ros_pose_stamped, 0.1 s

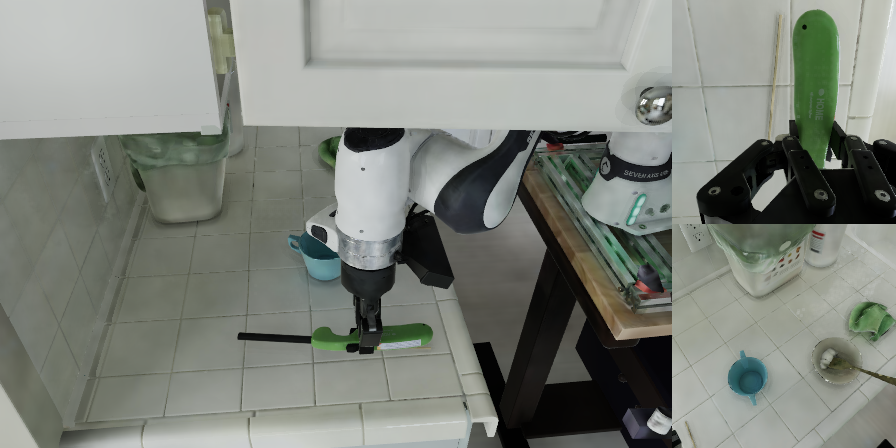R 593 344 72, 1 3 -100, 4 100 3, 35. Camera 695 904 740, -8 -78 -62, -99 11 0
pose: {position: {x: 0.5927, y: 0.3440, z: 0.0720}, orientation: {x: 0.018, y: 1.000, z: 0.017, w: 0.005}}
gripper: {position: 0.0347}

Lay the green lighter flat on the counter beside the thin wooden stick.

pose: {position: {x: 0.6254, y: 0.3768, z: 0.0324}, orientation: {x: 0.098, y: 0.995, z: -0.001, w: 0.001}}
gripper: {position: 0.0000}
